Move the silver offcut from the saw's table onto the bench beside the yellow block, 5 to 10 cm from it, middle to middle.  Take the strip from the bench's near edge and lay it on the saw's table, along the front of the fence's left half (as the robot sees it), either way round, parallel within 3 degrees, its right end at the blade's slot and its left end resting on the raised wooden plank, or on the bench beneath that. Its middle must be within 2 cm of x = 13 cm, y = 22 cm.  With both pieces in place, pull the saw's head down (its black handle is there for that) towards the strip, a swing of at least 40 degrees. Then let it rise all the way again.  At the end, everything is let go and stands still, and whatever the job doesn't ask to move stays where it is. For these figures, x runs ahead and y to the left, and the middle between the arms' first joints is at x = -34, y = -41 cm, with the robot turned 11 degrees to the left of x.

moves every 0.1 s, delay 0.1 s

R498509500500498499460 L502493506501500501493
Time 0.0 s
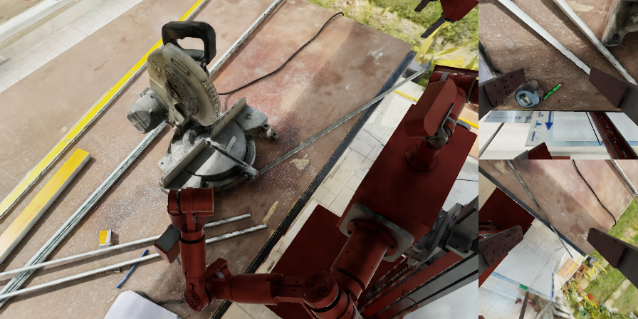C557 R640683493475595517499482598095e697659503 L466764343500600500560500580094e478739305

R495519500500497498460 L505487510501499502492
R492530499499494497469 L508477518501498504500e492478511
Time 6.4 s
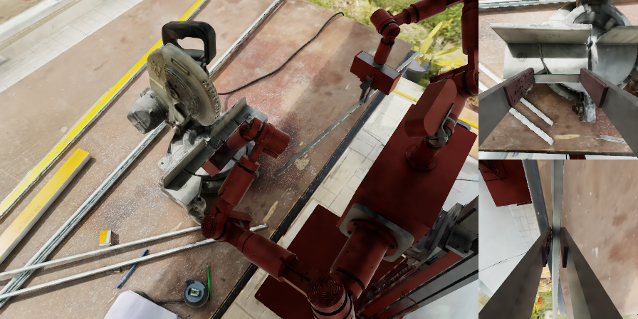C557 R620767490500600500431500572012e678669517 L479743403464589526559500580065e487721341

L456500464
L454500466
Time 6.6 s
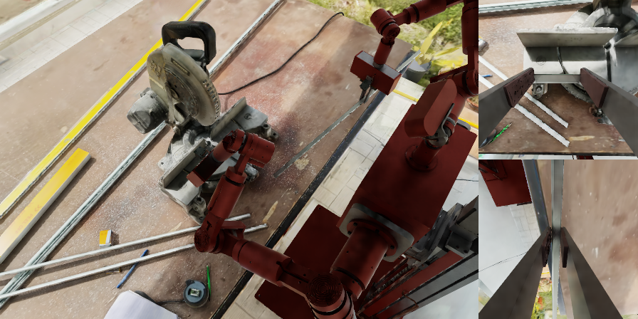C557 R620767490500600500431500572012e678669517 L470743395464590527560500580065e482724333

L454500466
L454503467500500500490
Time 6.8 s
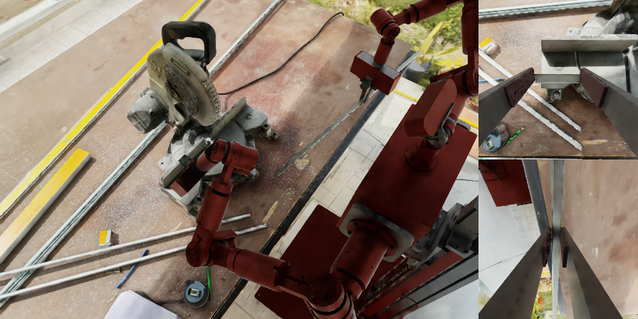C557 R620767490500600500431500572012e678669517 L460743387464590527560500580065e478724324

L453507468e490508465
L454515470e495513466
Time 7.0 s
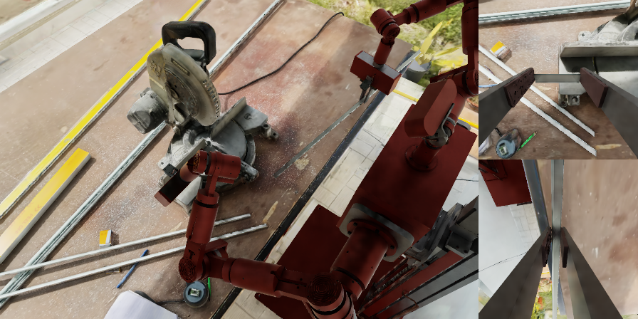C557 R620767490500600500431500572012e678669517 L447744379465590527561500579065e475726314

L455521473501500501490
L458529477
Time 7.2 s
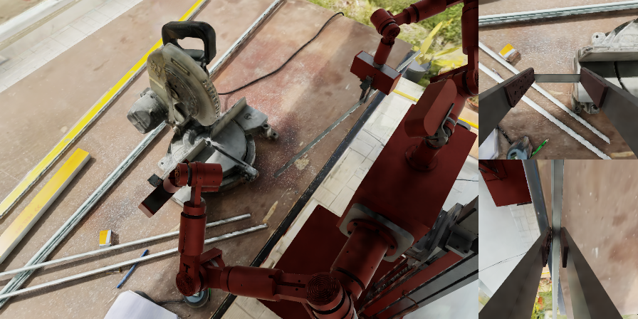C557 R620767490500600500431500572012e678669517 L440747375464589528561500579065e474728309

L461536481501499501490
L467536485
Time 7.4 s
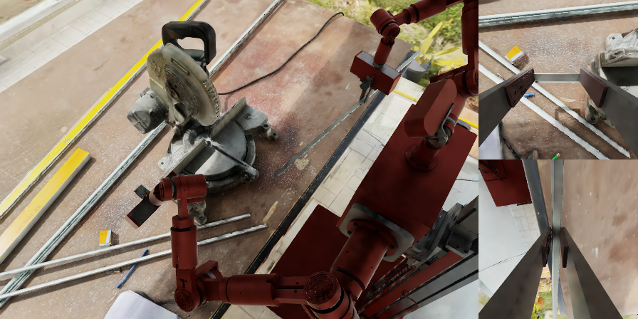C557 R620767490500600500431500572012e678669517 L431754370464589528561500579065e474731302

L473533488
L482524492500500501490
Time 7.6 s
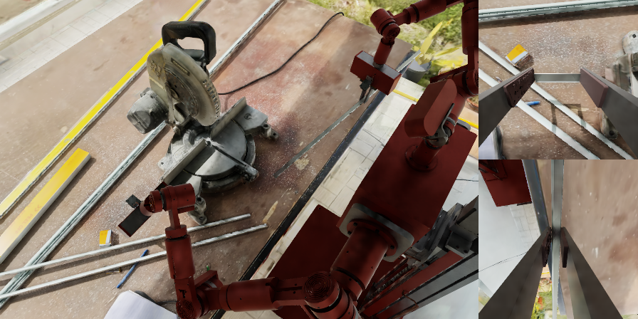C557 R620767490500600500431500572012e678669517 L423763367463588529561500579065e475735296

L488516495
L494508498
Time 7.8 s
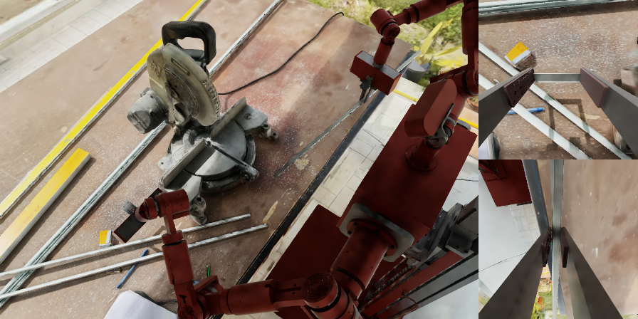C557 R620767490500600500431500572012e678669517 L421766366463588529561500579065e475736295

L498501500
L500500500
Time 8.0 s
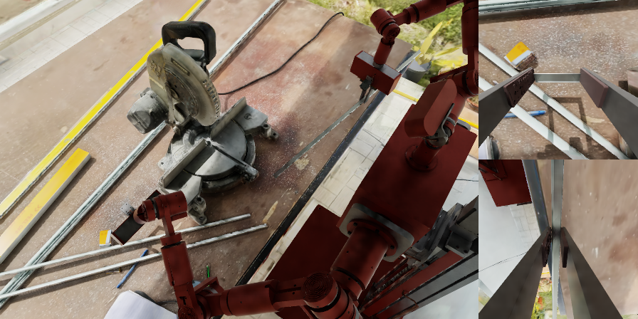C557 R620767490500600500431500572012e678669517 L420768365462588529561500580065e475737294

hold
L497509502
L494517504
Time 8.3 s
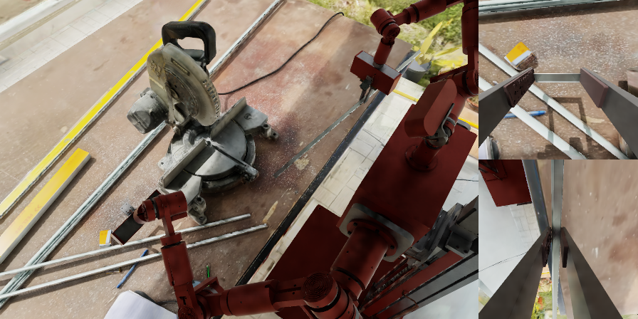C557 R620767490500600500431500572012e678669517 L419768365462588529561500580065e476737294

L493523506
L491526508
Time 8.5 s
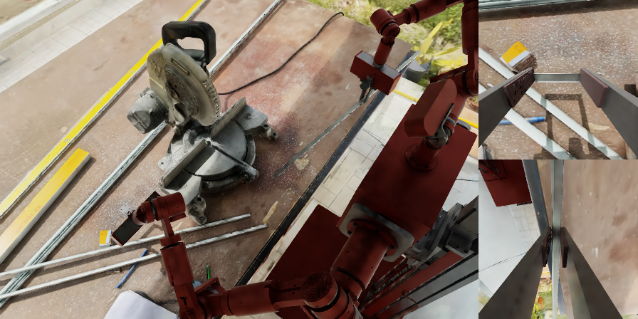C557 R620767490500600500431500572012e678669517 L417773367462588529560500580065e477739295

L492521506
L494516505
